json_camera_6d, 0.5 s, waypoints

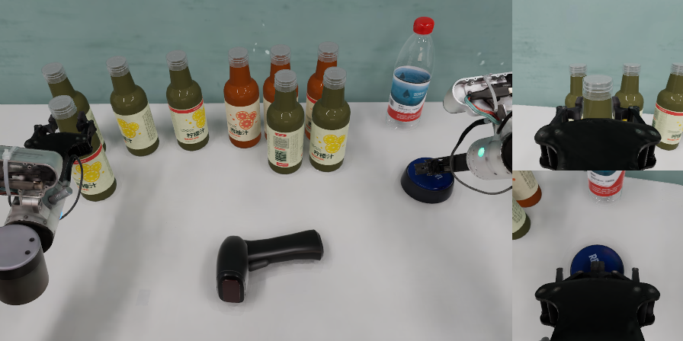R 302 -7 711, -6 6 100, 99 -14 7, 0. L -291 -73 659, -8 -72 69, 100 -9 2, 36. Camera 588, -4 -68 -73
{"right": {"position": [0.302, -0.007, 0.711], "rotation": [-0.145, -0.988, 0.052, 0.987, -0.141, 0.071], "gripper": 0.000}, "left": {"position": [-0.291, -0.073, 0.659], "rotation": [-0.045, -0.691, -0.722, 0.996, -0.089, 0.023], "gripper": 0.036}}

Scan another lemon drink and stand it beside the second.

{"right": {"position": [0.302, -0.007, 0.711], "rotation": [-0.145, -0.988, 0.052, 0.987, -0.142, 0.071], "gripper": 0.000}, "left": {"position": [-0.160, -0.071, 0.543], "rotation": [-0.043, -0.676, -0.736, 0.992, 0.060, -0.113], "gripper": 0.000}}
